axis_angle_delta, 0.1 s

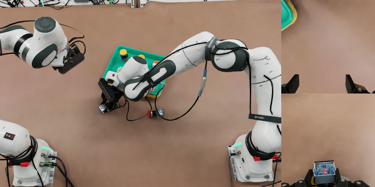R 229 190 22, -34 57 -75, 86 51 0, 42. L 384 339 223, 19 9 -98, -63 78 -5, 79. Camera -242 -20 1168, 43 1 -90, -2 -100 -2

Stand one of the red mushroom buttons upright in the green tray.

right position: 0.1 0.3 0.7; rotation: 0.10 -0.17 -0.98 0.5; gripper: 0.1
left position: 0.0 0.0 0.0; gripper: 8.0
